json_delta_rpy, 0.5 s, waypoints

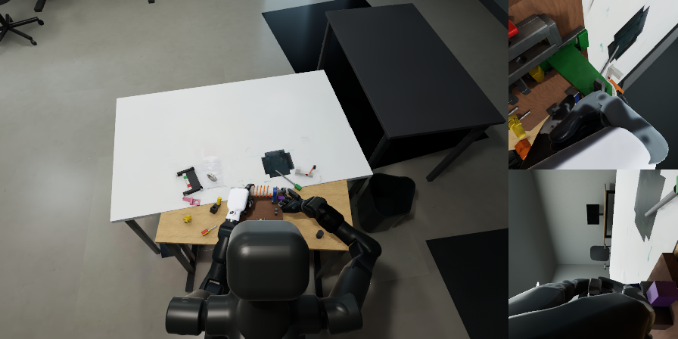R 531 -103 99, 86 51 5, 4 3 -100, 7, tips -22 113 160, -23 142 178, -27 98 112, -47 103 114, -64 103 107. L 512 28 95, 43 -74 -51, 73 -5 69, 57, tips 47 99 159, 49 177 163, 42 111 103, 62 113 95, 77 117 89. Camera -90 27 1272, 52 -1 -85, -1 -100 0

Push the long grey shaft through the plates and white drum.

{"right": {"position": {"x": -4.7, "y": -3.6, "z": -0.6}, "rotation": {"roll": -3.2, "pitch": -14.6, "yaw": 8.7}, "grip": 0.00, "thumb": {"thumb_x": 0.0, "thumb_y": 0.2, "thumb_z": -0.1}, "index": {"index_x": 0.0, "index_y": 0.1, "index_z": 0.0}, "middle": {"middle_x": 0.0, "middle_y": 0.0, "middle_z": -0.1}}, "left": {"rotation": {"roll": 0.1, "pitch": 0.0, "yaw": 0.0}, "grip": 0.86, "thumb": {"thumb_x": 0.0, "thumb_y": 0.1, "thumb_z": 0.0}, "index": {"index_x": 0.0, "index_y": -0.8, "index_z": 0.1}}}
